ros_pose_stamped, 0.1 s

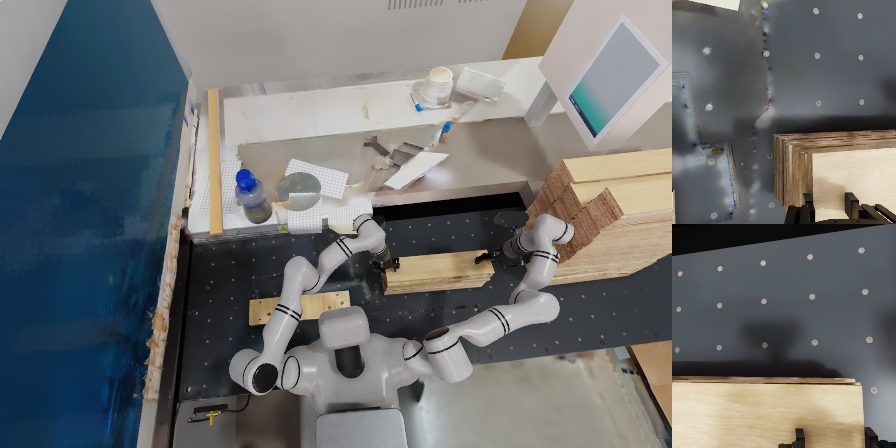R 307 -518 157, 15 18 -97, -1 -98 -18, 52. L 317 -179 152, -1 -28 -96, -2 -96 28, 33. Camera -109 29 1288, 49 -3 -87, -11 -99 -2
right_pose: {position: {x: 0.3073, y: -0.5183, z: 0.1573}, orientation: {x: -0.993, y: 0.010, z: -0.076, w: 0.092}}
right_gripper: {position: 0.0523}
left_pose: {position: {x: 0.3170, y: -0.1793, z: 0.1521}, orientation: {x: 0.990, y: -0.013, z: -0.005, w: 0.143}}
left_gripper: {position: 0.0329}

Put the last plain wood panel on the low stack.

right_pose: {position: {x: 0.3047, y: -0.5134, z: 0.1488}, orientation: {x: -0.992, y: 0.009, z: -0.072, w: 0.103}}
right_gripper: {position: 0.0497}
left_pose: {position: {x: 0.3169, y: -0.1893, z: 0.1474}, orientation: {x: 0.988, y: -0.015, z: -0.002, w: 0.154}}
left_gripper: {position: 0.0310}
